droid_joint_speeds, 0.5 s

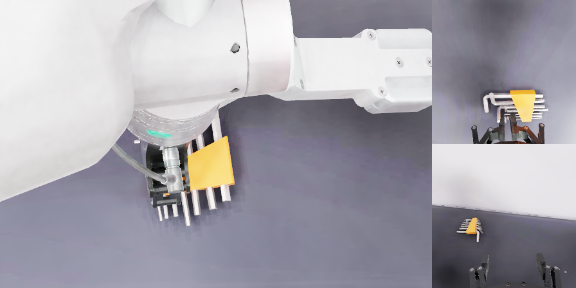R joints -6 21 -4 -126 33 60 -13, 459 -222 157, 80 14 -58, 17 -99 -1, 70. L joints -95 7 131 -75 -69 57 -32, 413 80 18, -2 16 -99, -99 -15 0, 8. Camera 303 -1 718, 15 6 -99, 0 -100 -6

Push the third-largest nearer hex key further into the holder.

[0.00, 0.00, 0.00, 0.00, 0.00, 0.00, 0.00, 0.00, 0.01, 0.00, 0.00, 0.01, 0.00, -0.01, 0.00, 0.89]
